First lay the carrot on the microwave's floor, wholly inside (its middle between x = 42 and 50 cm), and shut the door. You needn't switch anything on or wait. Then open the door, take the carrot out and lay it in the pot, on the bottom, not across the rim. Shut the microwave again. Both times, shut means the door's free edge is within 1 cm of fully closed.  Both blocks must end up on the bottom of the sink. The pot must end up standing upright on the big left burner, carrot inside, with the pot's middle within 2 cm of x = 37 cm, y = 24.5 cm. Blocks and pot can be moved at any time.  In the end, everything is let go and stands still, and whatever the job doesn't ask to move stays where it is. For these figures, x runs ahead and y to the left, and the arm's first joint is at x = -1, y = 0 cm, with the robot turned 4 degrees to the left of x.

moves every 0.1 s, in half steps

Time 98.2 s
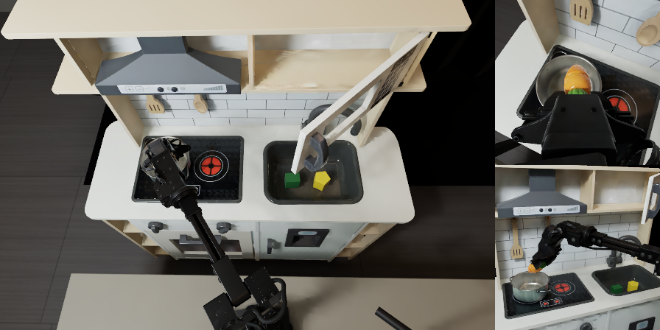C563 R446657333477580555408501461030

R479542502497494497490
R480544504
R482548503497496499490
R484540503497494499490
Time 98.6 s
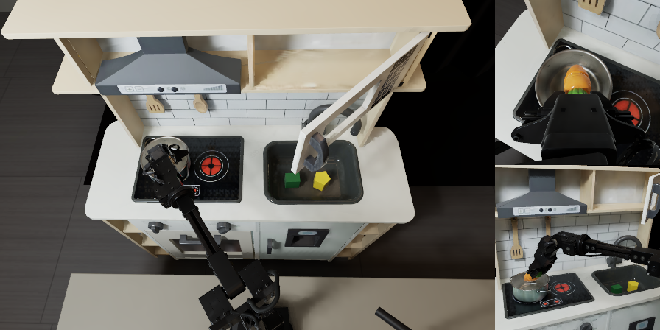C563 R444664335476581554409501458030

R486528502
R489524500
R491522499
R493522499
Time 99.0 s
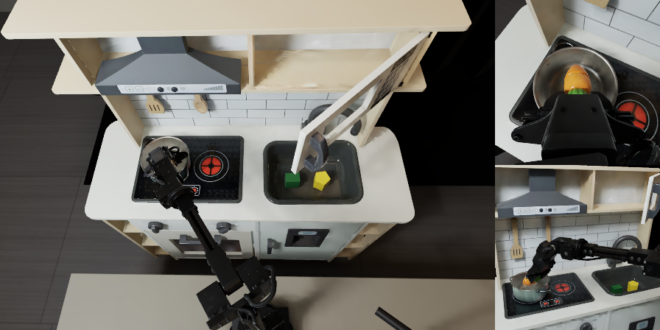C563 R443668335476581554409501458030

R494522501
R493520499
R494520501
R493516499
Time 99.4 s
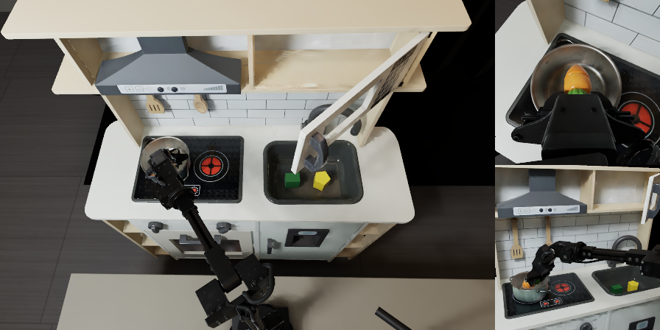C563 R442671336475581554410501457030

R495510498499500498514
R495504498500500500511
R495506498499498498508
R495506498
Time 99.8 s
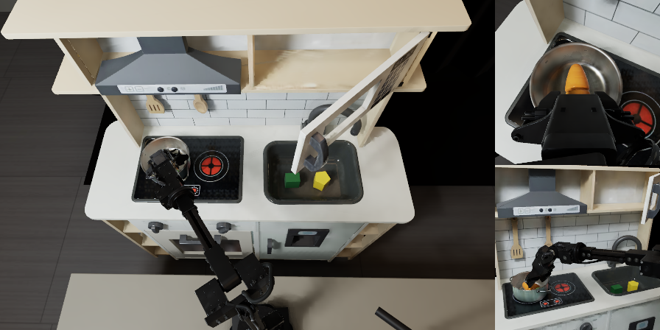C563 R442671336475581554409500458039

R495504498
R495504498
R494508496
R495506498
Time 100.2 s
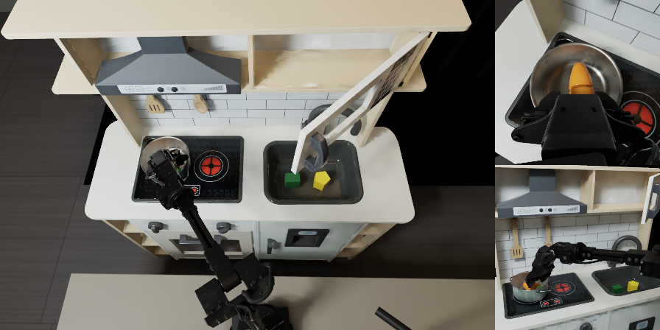C563 R442671336475581553409500458039

R495506498
R495506498
R495504498
R495504498
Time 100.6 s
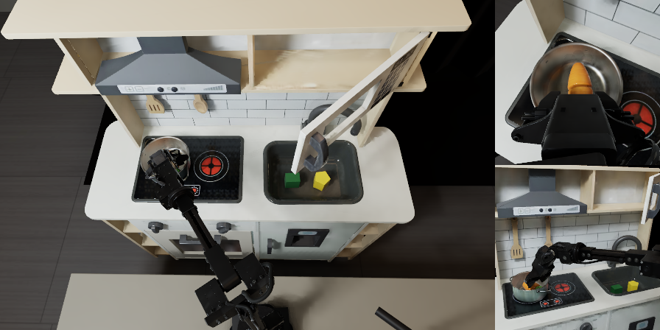C563 R442671336475581553409500458039

R495506498
R495504498
R495504498
R494506496
R495504498
R495506498
R495504498
R497508497
R501466487501498502500
R503424477503498503500
R527418471504504500500
R548408471510510504500
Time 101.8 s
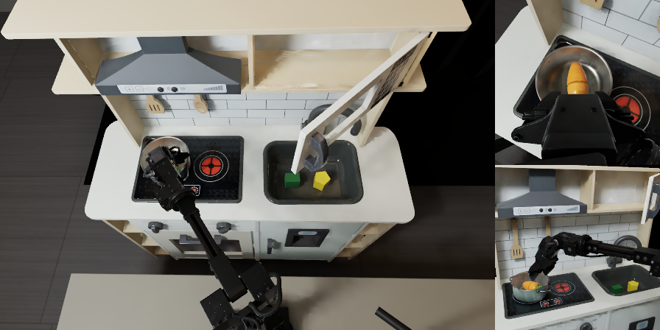C563 R445662332476581554409501459039

R561430474510514504500
R564448477512516502500
R566456476509518501500
R563454473507516501500
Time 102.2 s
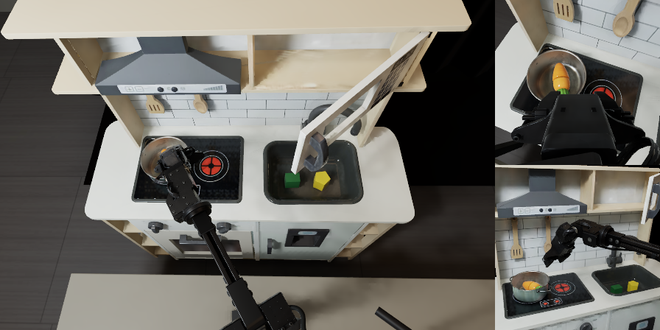C563 R456651328480576561405501468039

R563452473510516502500
R562454472510516502500
R561456470510516502500
R561456470512518502500
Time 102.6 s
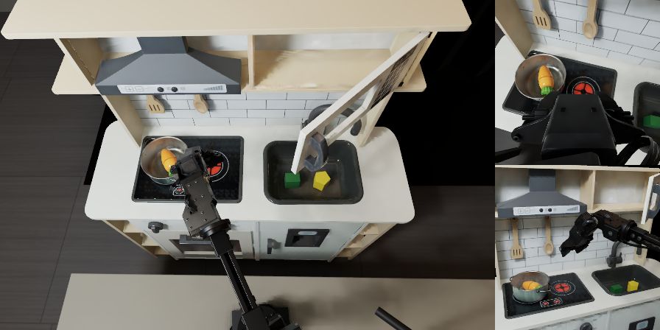C563 R467643323485572568402501478039

R562458467511518500500
R559458464509518501500
R560458462512520502500
R559460460512520502500
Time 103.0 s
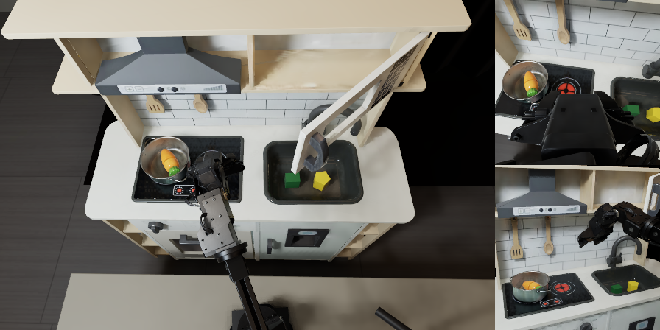C563 R477636318492567574401501489039

R558462458511520500500
R557462456511520500500
R555464455511520500500
R556464452513522499500
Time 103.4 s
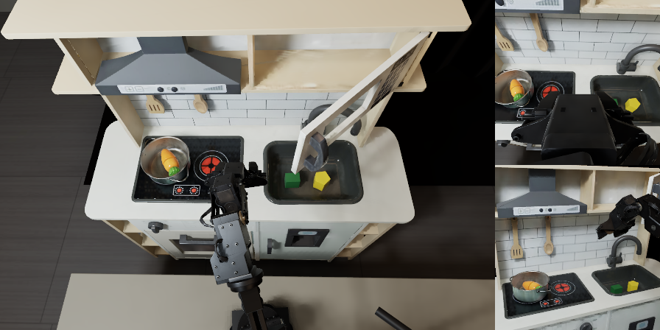C563 R489627309504561579400501503039

R553468451513522499500
R552468449513522499500
R555468451513524499500
R557468450514526498500
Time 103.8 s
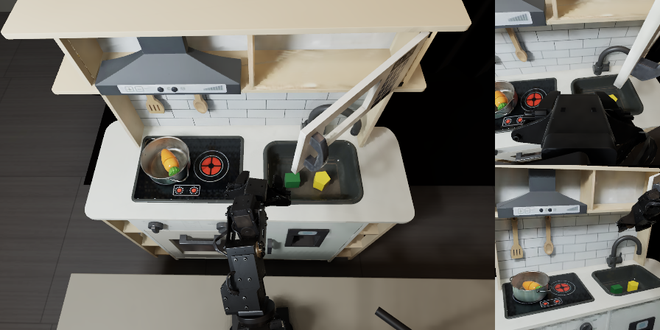C563 R500621300516554583402502518039

R557466454516524497500
R553466456516524497500
R562472467516530497500
R566476476517532495500
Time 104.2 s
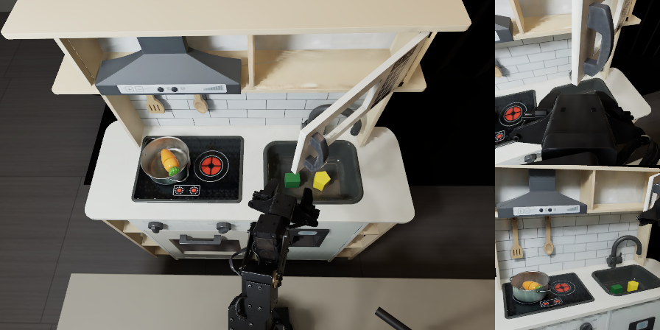C563 R511616294533545583407501536039

R564490503515532494500
R557506526508528494500
R526516550501514497500
R498520562
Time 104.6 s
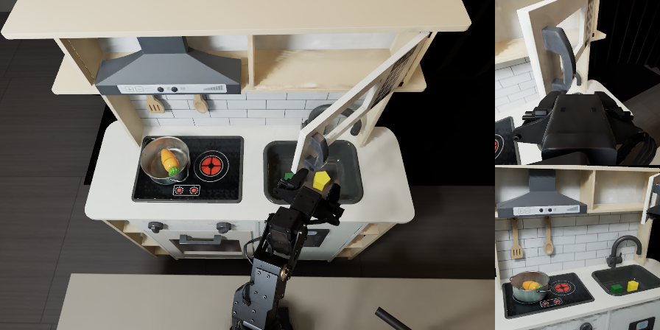C563 R520614297548536580414500551039

R471514569495494498500
R453504568497490499500
R453508574495492498500
R458506574495494498500
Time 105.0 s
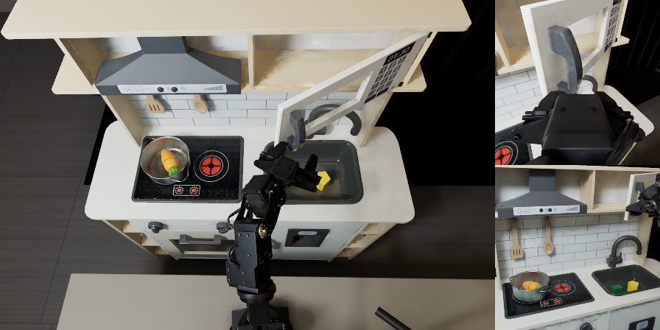C563 R512614310543535583412499547039

R464508574493496499500
R467508575495496498500
R472508577495496498500
R476510577495496498500
